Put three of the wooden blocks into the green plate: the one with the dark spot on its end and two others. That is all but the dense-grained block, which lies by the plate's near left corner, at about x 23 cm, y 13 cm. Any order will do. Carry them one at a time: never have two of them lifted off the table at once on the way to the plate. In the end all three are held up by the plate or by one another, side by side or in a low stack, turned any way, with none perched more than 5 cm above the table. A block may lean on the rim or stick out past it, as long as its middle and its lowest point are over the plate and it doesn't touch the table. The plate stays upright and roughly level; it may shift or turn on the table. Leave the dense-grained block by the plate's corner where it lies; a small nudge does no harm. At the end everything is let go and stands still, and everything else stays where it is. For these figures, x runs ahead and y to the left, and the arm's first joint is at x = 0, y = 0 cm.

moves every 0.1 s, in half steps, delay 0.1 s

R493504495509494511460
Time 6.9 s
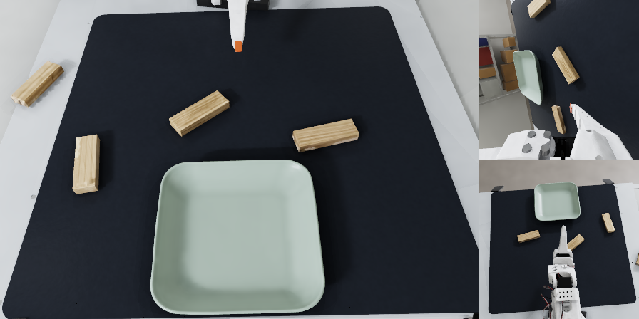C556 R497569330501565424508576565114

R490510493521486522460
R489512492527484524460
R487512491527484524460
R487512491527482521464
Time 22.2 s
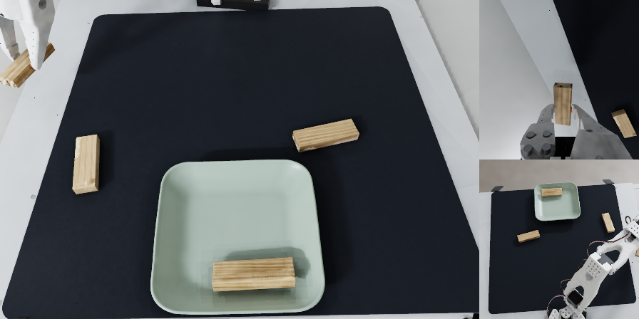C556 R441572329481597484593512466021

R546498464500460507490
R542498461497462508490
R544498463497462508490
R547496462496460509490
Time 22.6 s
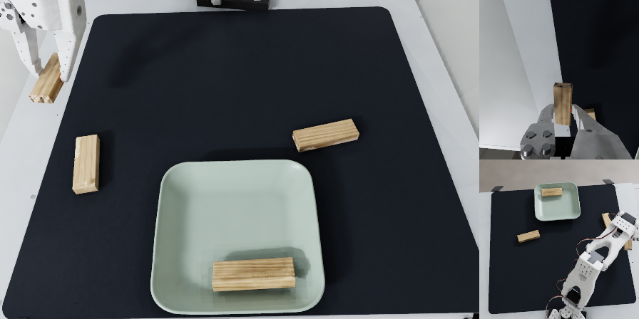C556 R450572322482596480598516491021

R547496462496462509490
R547498462497462508490
R545498461497462508490
R547498462496462509490
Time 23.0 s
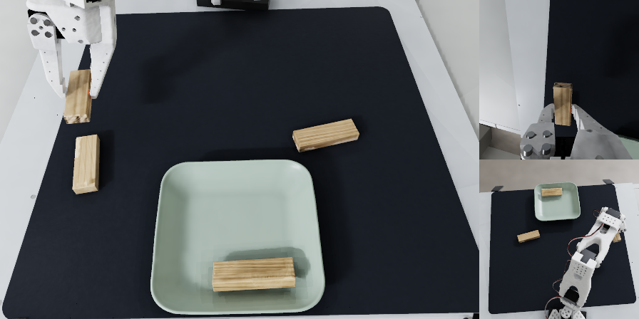C556 R459571315483595473596522516021

R546500464496462509490
R546498464496462509490
R547498462496462509490
R547500462496462509490
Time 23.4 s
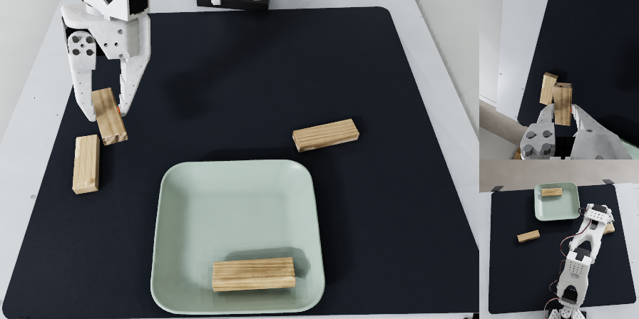C556 R467571308486593467587528540021

R547502462496462509490
R547502462496462509490
R549500462496462509490
R548500463496462509490
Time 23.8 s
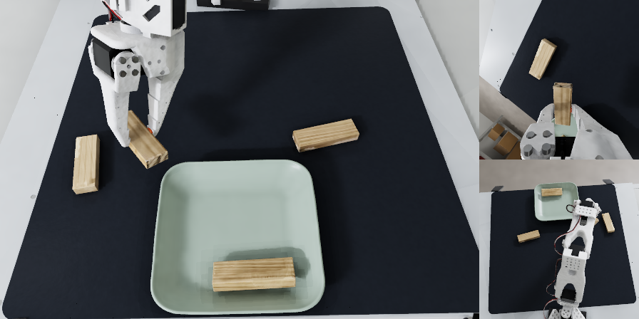C556 R476571301489592461572534560021

R548502463496462509490
R548502463496464509490
R548502463496464509490
R547502465497464510490
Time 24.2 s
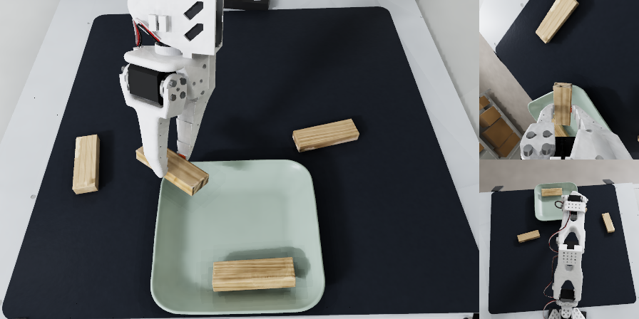C556 R485571293493589454552542574021

R545508468497466510490
R541514473496470509490
R534514480497476508490
R522518486499484504490
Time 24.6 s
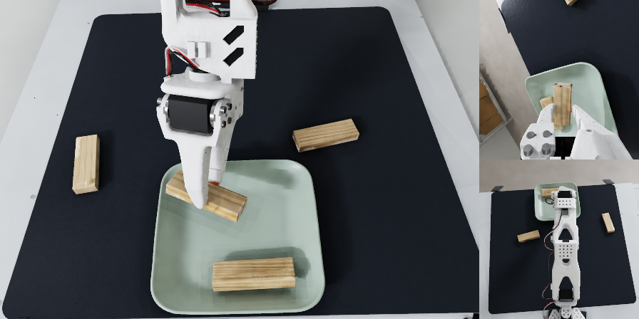C556 R492572286497587451532548582021

R515520493500490503490
R511522495502492501490
R511518495500494503490
R510518497499494502490
